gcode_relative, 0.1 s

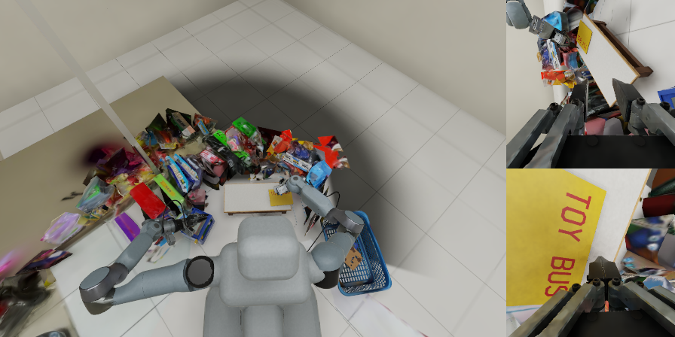R 567 -160 147, 37 17 -91, 83 38 41, 0. L 317 287 339, 38 -78 -50, -31 40 -86, 30. Camera -85 35 1647, 47 -1 -88, -3 -100 -1

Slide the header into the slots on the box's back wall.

T2 G91 G1 X3.3 Y-7.6 Z4.4 A-1.7 B-1.6 C-1.6 S30.5
